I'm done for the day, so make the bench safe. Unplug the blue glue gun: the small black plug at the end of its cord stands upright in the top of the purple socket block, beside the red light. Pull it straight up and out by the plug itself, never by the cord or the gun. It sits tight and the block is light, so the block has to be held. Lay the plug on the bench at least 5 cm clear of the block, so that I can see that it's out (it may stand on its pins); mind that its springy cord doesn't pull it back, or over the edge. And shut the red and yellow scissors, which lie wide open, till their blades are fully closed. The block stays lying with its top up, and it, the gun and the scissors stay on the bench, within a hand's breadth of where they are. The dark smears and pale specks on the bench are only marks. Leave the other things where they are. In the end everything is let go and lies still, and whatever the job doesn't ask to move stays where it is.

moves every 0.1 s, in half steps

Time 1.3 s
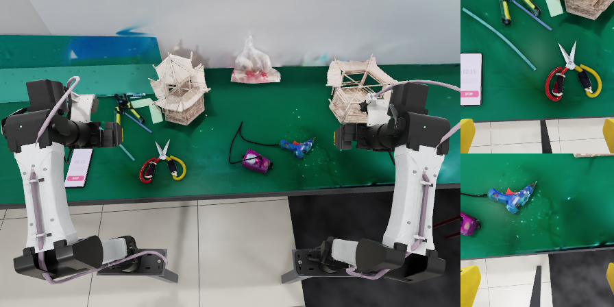C561 R586660350496587549600504501094 L409656351501587549600498501094

R496504502502494500500 L510504502502506498500
R490510504502490500500 L520510505502510496500
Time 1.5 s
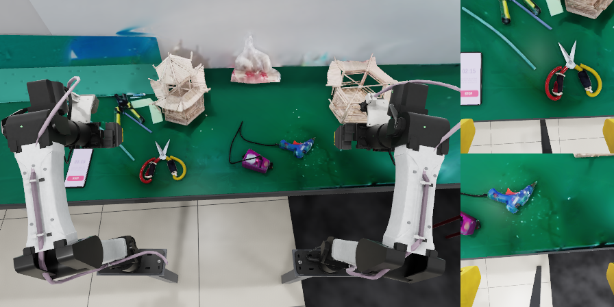C561 R586660350496587549600504501094 L409657351502588548600498501094

R478522509504476502495 L544520510506524494492
R465530510506464504495 L567522515510536490492
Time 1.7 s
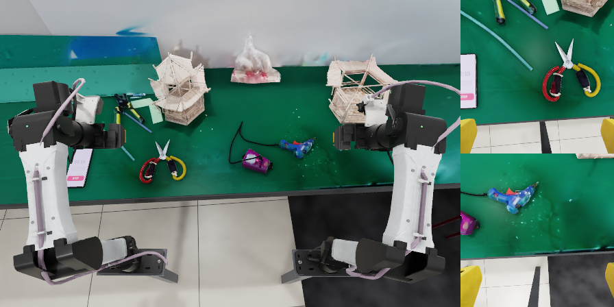C561 R585662352494587549600504505091 L412660352505587548600497496089

R453534510510454506494 L583526514513546487489
R448530508512448507500 L589526514513550485493
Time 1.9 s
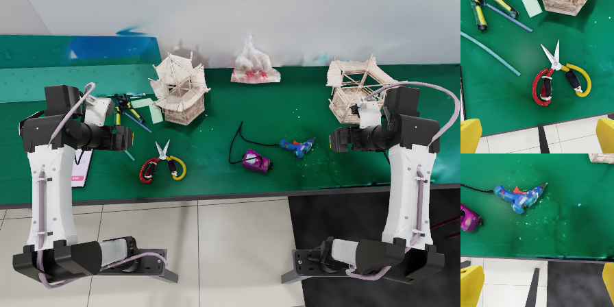C561 R583666353488586549599505515087 L418664354512586549599494485082

R456516502510460506500 L570514507511538488500
R454516504512458507495 L572514507511540486492
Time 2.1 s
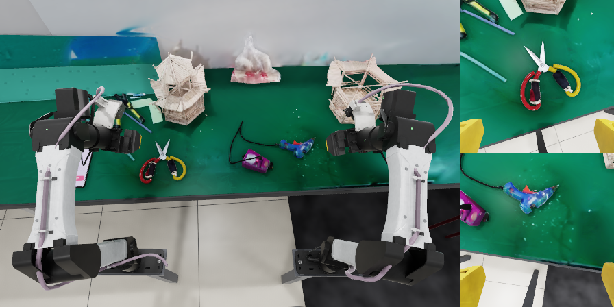C561 R581668354482585549597506525086 L423666355520585549597492476079

R450520508514454507495 L578514510515542487492
R456518502510460506500 L564510505513536489500
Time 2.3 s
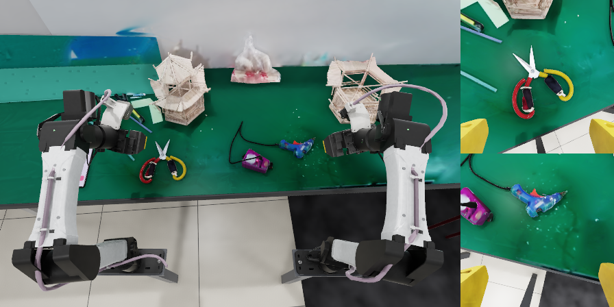C561 R578671355477584549594507534082 L428669357526583549594490467074

R454518502510458506500 L568514503511538486493
R450522508512454507500 L576516510513542487493
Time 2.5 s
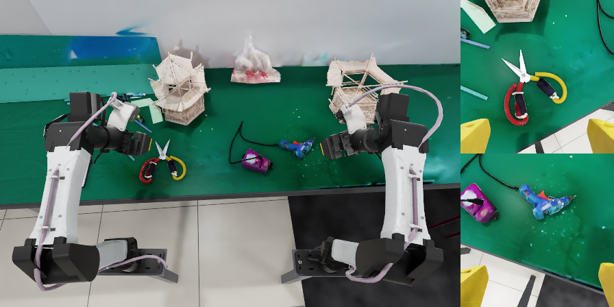C561 R576672355472583548591506542082 L432671358532582548591488459069

R456520506510462506500 L566510505511536488500
R454524506510458506492 L570516505511538486493
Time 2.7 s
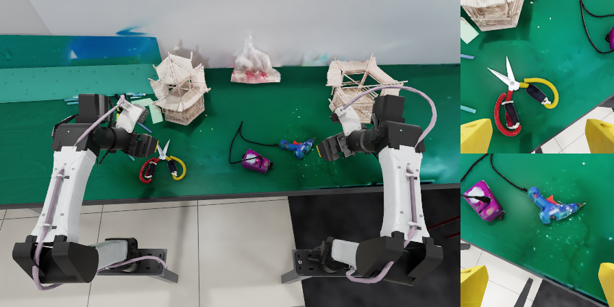C561 R573674356467581548586506550080 L437672358538580547586487451066

R451530510510454508492 L576522512511542484493
R458528506506462506500 L564520505507536486500
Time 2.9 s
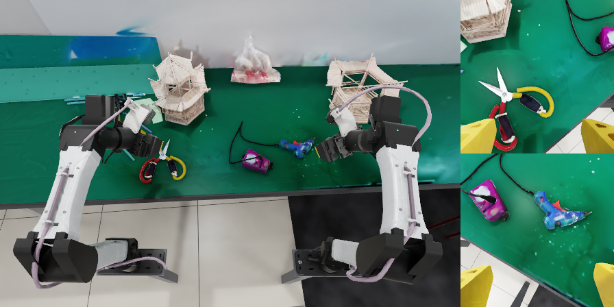C561 R571676357462580546581506558075 L442674360544577545581486443062

R456530508506458508500 L568524505505540486492
R451530510510454508500 L576524510509544484492
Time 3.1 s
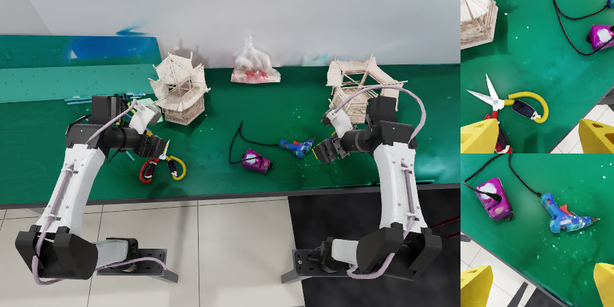C561 R569678358457579543576505565075 L446676361550576543576485437056

R458526508508462508500 L566520505509538486500
R454530504508458508492 L568526503507540486493
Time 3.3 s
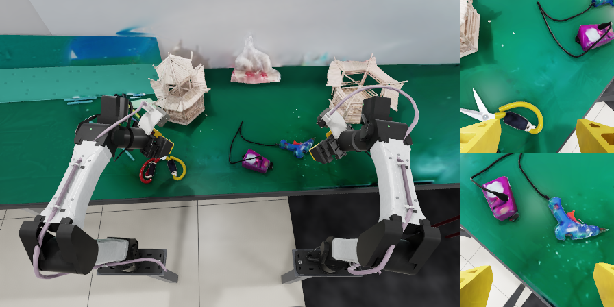C561 R567681359453578540570505572073 L451679362555574539570484430053

R452530508510454508492 L576524506509544484493
R458526506508462508500 L564518505507536486500
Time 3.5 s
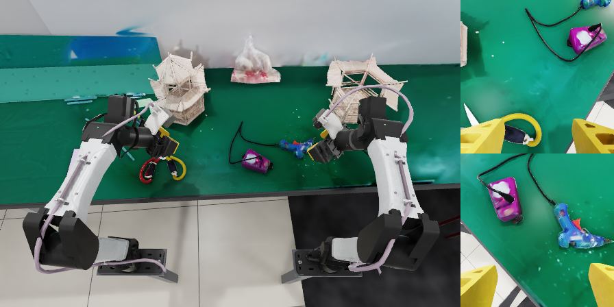C561 R564683360448577537562504578068 L456681363561572535563484424048

R456530506508460508495 L568526501507538486492
R452530506510454508495 L576522506511544484492
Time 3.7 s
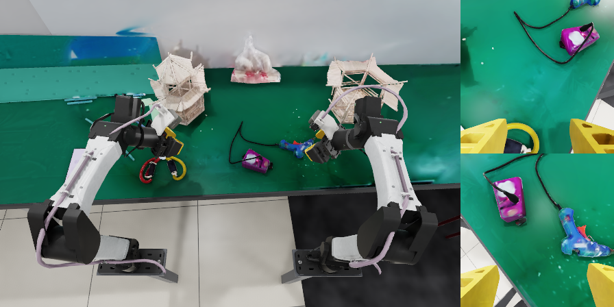C561 R562685361445576533555504583064 L460684364565569531556485419043

R458524504508462508500 L564518501507538486500
R458528504508460508500 L566524501507540486493
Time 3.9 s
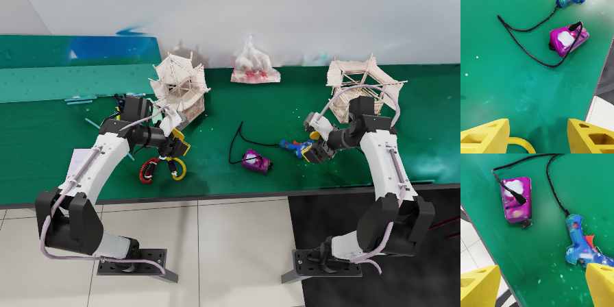C561 R560688361441576528547504588063 L465687365569568525548483414040

R454528508512456511500 L574518508511542482493
R460522506510462510500 L564512503509536484500
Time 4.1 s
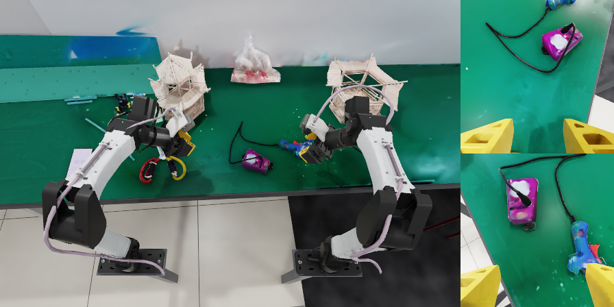C561 R557691362438575523539503592063 L470691366572566519540483410035

R458522508512460511492 L566512505511540484493
R453518510514456511492 L573504514517544481493
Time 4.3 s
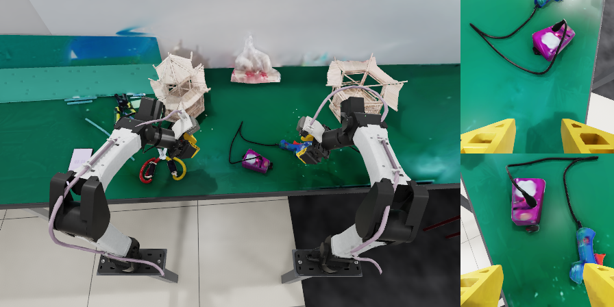C561 R555694362435574518531503595057 L473694366575565513532482407031

R459512510512464511500 L565496513515538483500
R459512514514460511500 L569498513515540481492
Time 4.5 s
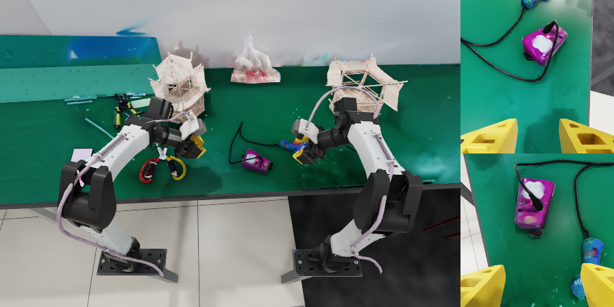C561 R553697363433573513522503598056 L478697366577563507523482404028

R457510516516456511500 L577494518519544479492
R461504514514464511500 L565490517517536481500
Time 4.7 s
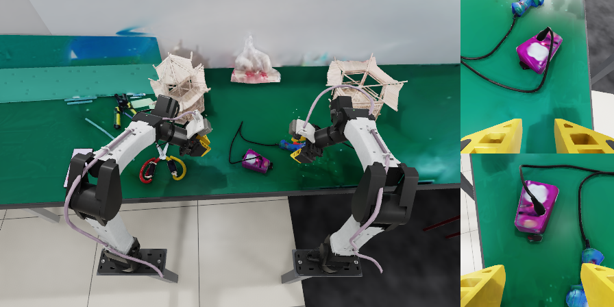C561 R551699364431572508512500599056 L483699368579561501514484402022

R459512512514462511492 L567498513517538481493
R455512514516458511492 L573498518517542479493
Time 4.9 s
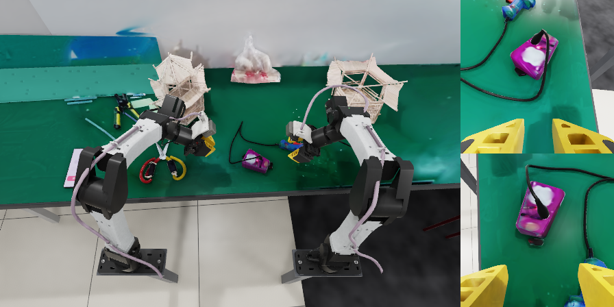C561 R549701365430571503504499600050 L487701369581559496506485401018

R461508514514464511500 L563494513515536479500
R461512512514462511495 L566502509515538479493
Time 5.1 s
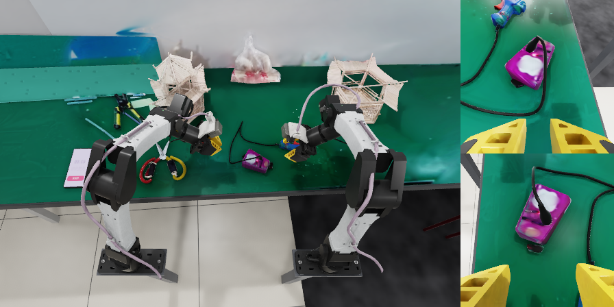C561 R546703366429571497494498600047 L492703370581557489496486401014

R463510514513464513495 L566498511515538479493
R461510514513466513500 L565494515515536479500
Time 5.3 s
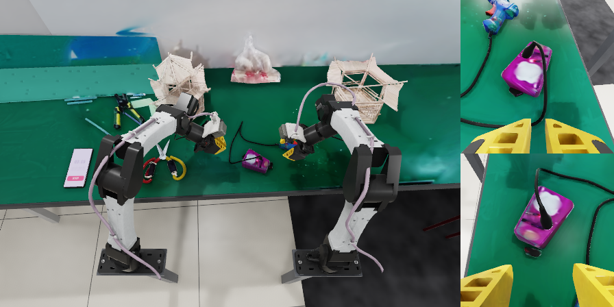C561 R544705367429570493486495599044 L496705371582555483488488402009

R463510510511468513500 L560498511515534479500
R467504510512472511500 L552494510515530479500
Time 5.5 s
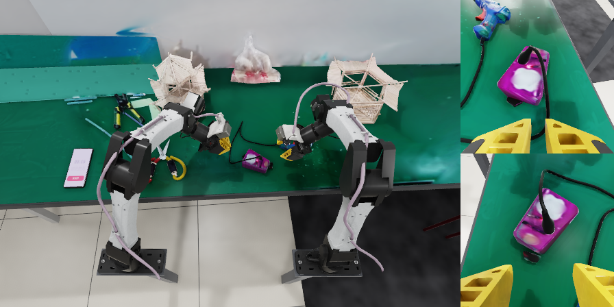C561 R542707367429569488478494597044 L500707371581554478480489403009

R471502513512476511500 L548490510515526481500
R474502509508480510500 L542490508513524481500
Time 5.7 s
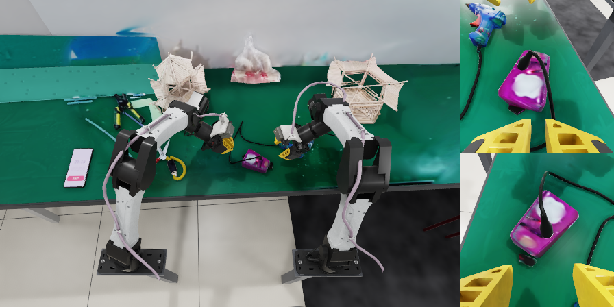C561 R541708368429569486473492596044 L503708372581553474475491404009

R478502507506482508500 L536488508511520482500
R480498507506486508500 L530488507509516484500
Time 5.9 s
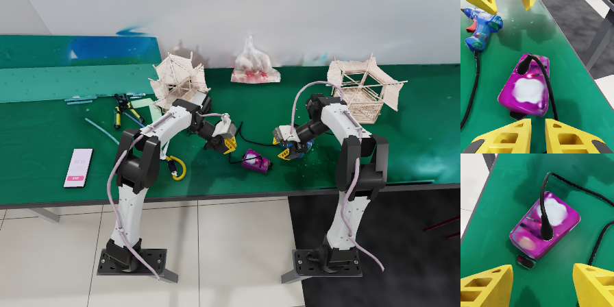C561 R540709369429569484469491595044 L504708372581552472471493405009

R480498507506488508495 L530488505507514484492
R480498505504488508495 L530488505507514484492
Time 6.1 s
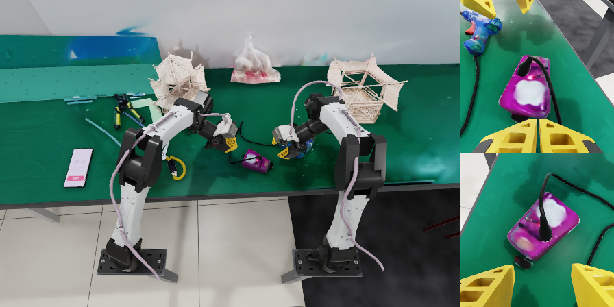C561 R540709369430569483467490594041 L505709373580551470468494405000

R480500505504488508500 L532490506507514484500
R480500505504488508500 L530490505507514486500
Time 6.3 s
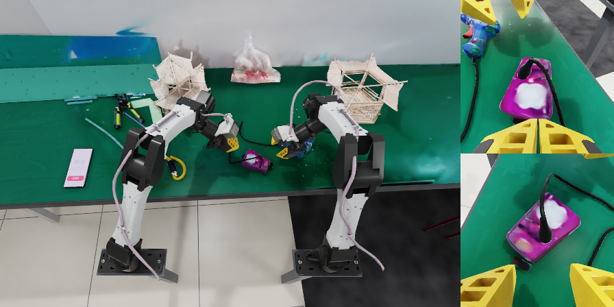C561 R539710369430569481464489593039 L507709373580551468466495406000

R484498503502492508500 L524488503505510486500
R486496503502494508500 L520484503505508486500
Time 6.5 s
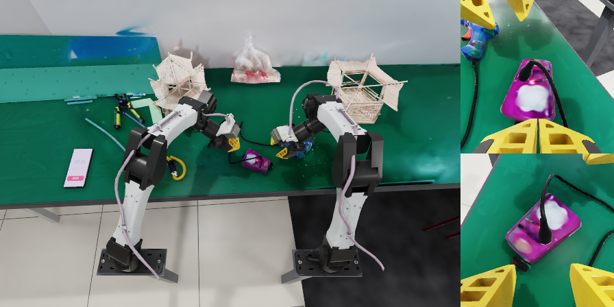C561 R539710369430569480463489592039 L507709373580550467464496407000

R486494503502496506500 L516484501503506488500
R486492503500498506500 L516484501503504488500
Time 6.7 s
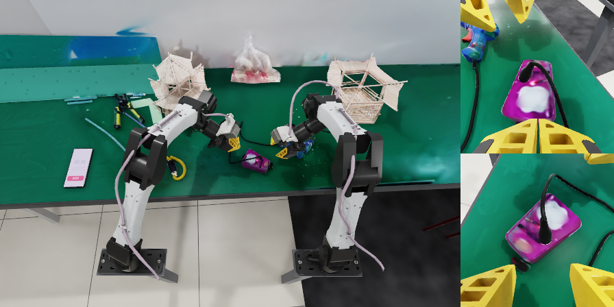C561 R539710369430569480462488592039 L508709373580550467464497407000

R486492501500498506500 L516486503502504490500
R488494501500498506500 L512488501500504492500
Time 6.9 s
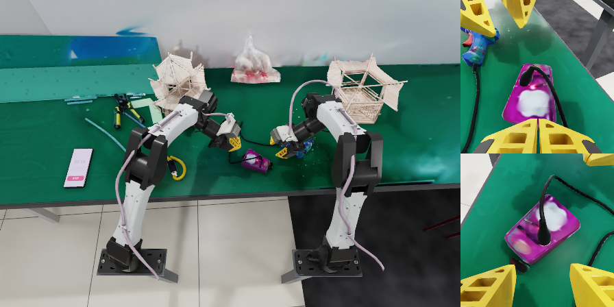C561 R538710369430568480462488592039 L509708373581548467463498407000

R490496502500498506500 L508492500500502494500
R492496502 L504496500
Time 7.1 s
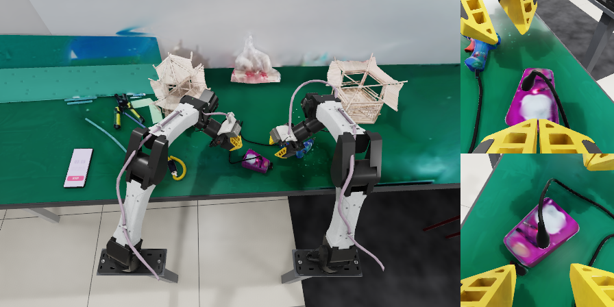C561 R538710370429567479462488592039 L509707373582547466462499407000

R496496500
hold
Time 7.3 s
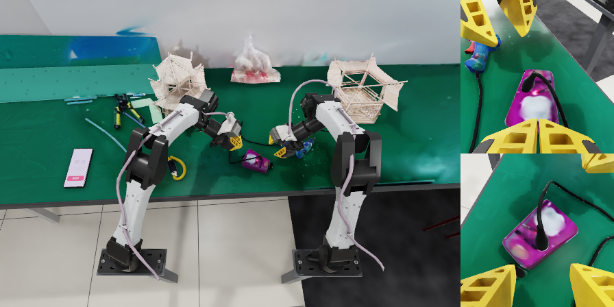C561 R537710370428567479462487591039 L510707373582546466462499407000

hold
hold
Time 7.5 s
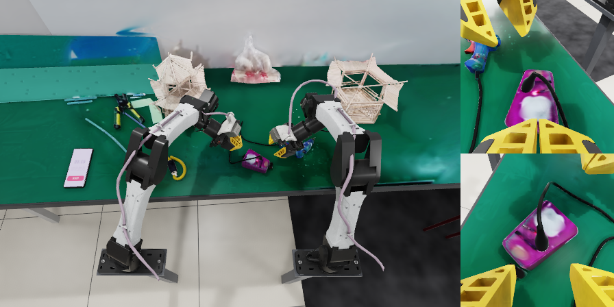C561 R537709370428566479462487591039 L510707373582546466462499408000

hold
R492512498 L504510498
R484522497 L508518498
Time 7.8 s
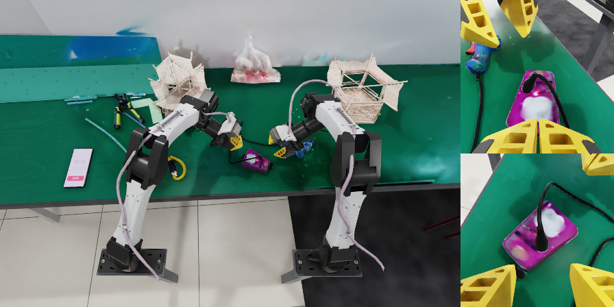C561 R536710370428567480461486591039 L510707374582546466462501408000

R472538491 L516532495
R467550480492502500500 L516544491494500504500
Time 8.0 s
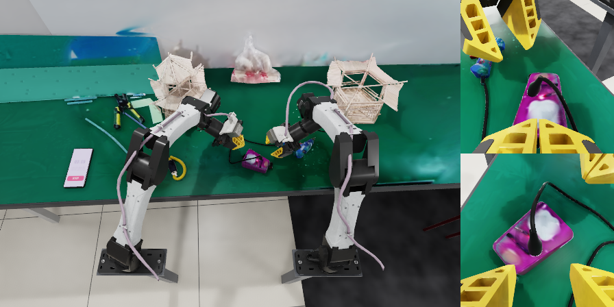C561 R534712371428567481460483590039 L512708374583546467461504408000

R471550477488504497500 L513550487490500506500
R475544479488504497500 L511552488490498506500
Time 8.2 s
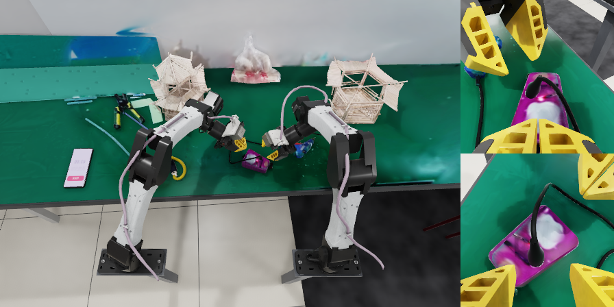C561 R531715370428567480460483590039 L514711374582546466461503408000

R481540481488506497500 L508546490492498506500
R487538481490506498500 L506540490492498506500
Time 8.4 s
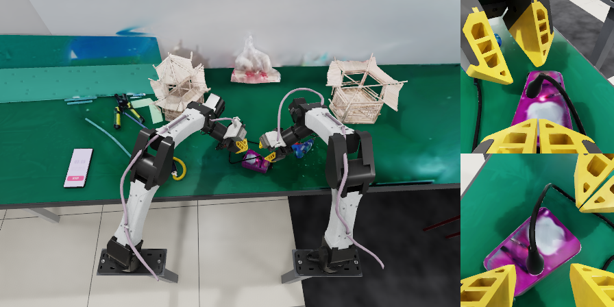C561 R529717369428567480460483590039 L515713374582546466461503408000

R489534481488504497500 L504536490492498506500
R491528484490504498500 L502534490492498506500
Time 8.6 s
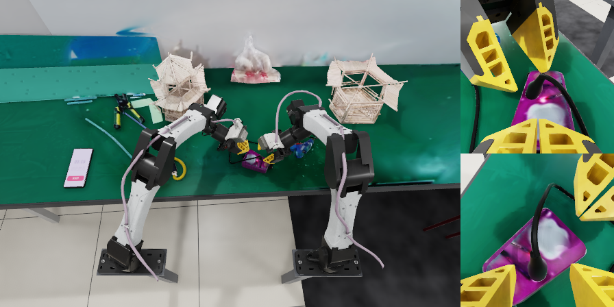C561 R528719369428567480460484590039 L516714373582546466461503408000

R493528486492504500500 L502534492492498506500
R493528484492504500500 L502536492492498506500
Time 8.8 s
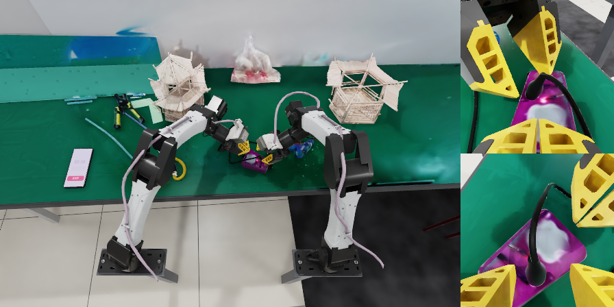C561 R527720369428567480460484590039 L517715373582546466461503408000

R493528484490504498500 L502536490494498506500
R495524484490504498500 L500530490494498506500
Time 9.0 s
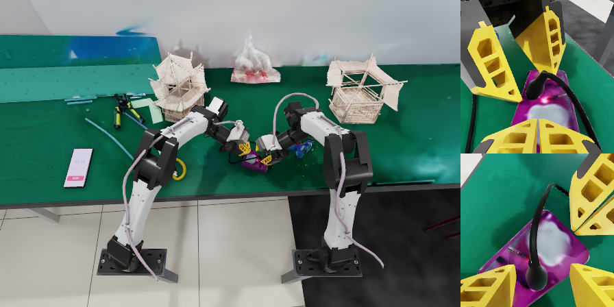C561 R526721368428567480460484590039 L518717373582546466460503408000

R497520486490504498500 L496524492494498506500
R503518486492504498500 L494522494494498506500
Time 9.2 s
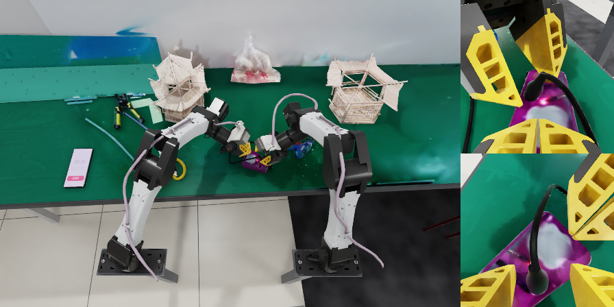C561 R526721368428567480461484591039 L518717373582545466460503408000

R503516488492502498500 L492522496494498506500
R503516488492502498500 L492522496494498506500
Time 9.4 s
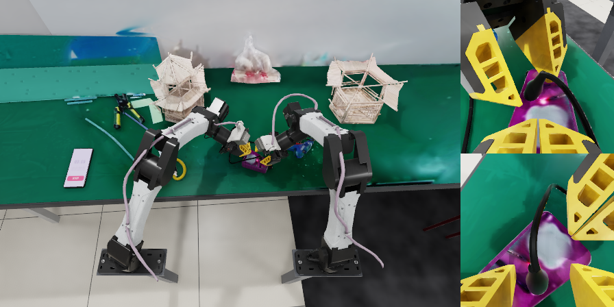C561 R526721368428567480461485591039 L518718373582546466460502408000

R503516488492502498500 L494520496494498506500
R503514488494502498500 L494516496496498506500
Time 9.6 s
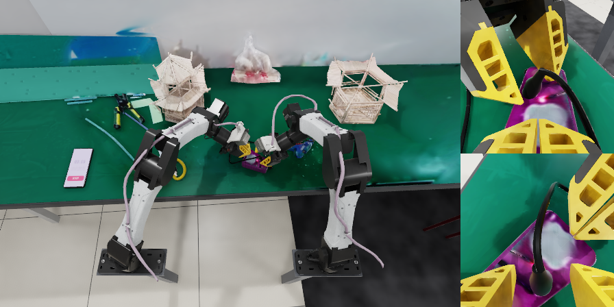C561 R526722367428567479461487591039 L518719372582546465461501408000

R502510492 L494512496498498504500
R500504498 L496508498
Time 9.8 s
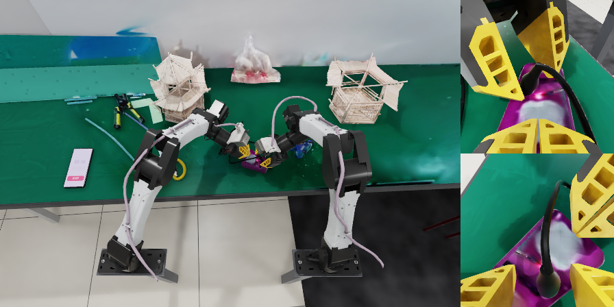C561 R526723366428567479461488591039 L517720372581546465461499408000

hold
L500494504
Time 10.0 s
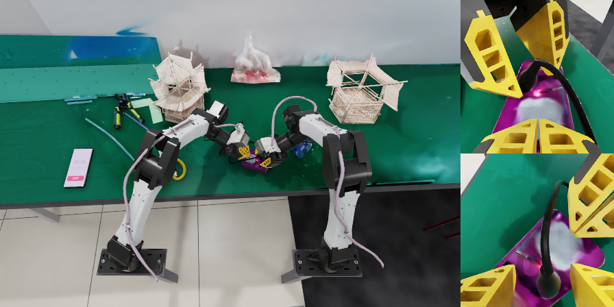C561 R526723366428567479461488592039 L517721372581547465461498408000

L500494504
L500494504
L500494502
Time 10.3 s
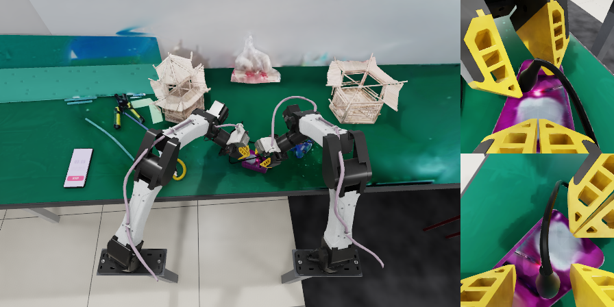C561 R526723366428567479461488591039 L517721372581547465461498408000

L500494502
L500494502
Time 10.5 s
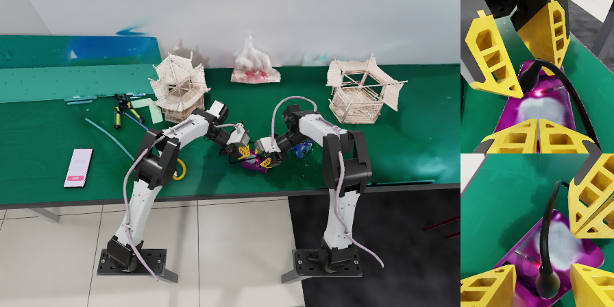C561 R526723366429567479461488591039 L517721372581547465461499408000

L500494502
L500494502
L500494500
L500494500
L500494500
L500494500
L500494500
L500494500
L500494500
L500496500
R500500502500500500461 L504498500
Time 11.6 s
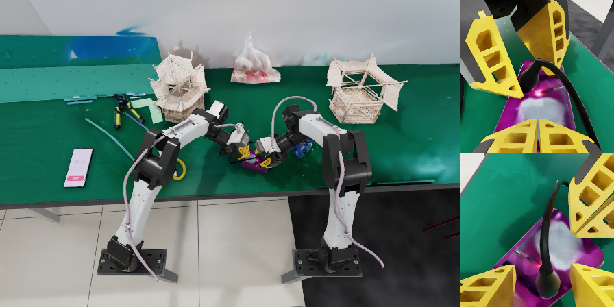C561 R526723367428567479461487591028 L517721372581547465461499408000

R498500506500500500461 L506500498
R498500504500500500485 L512506497
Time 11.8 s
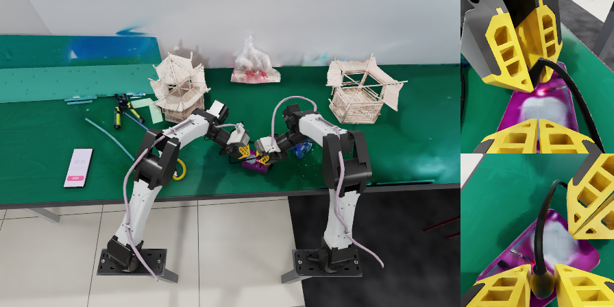C561 R526723367428567479461487591016 L517721372582547466461500408000

R498500504500500500485 L516512491
R500500504500500500485 L517518487
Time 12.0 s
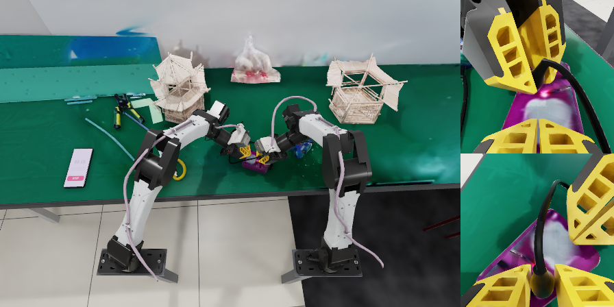C561 R526723367428567479461487591016 L518721372582546466461501408000

L513522487494500504500
L503532488494500508500
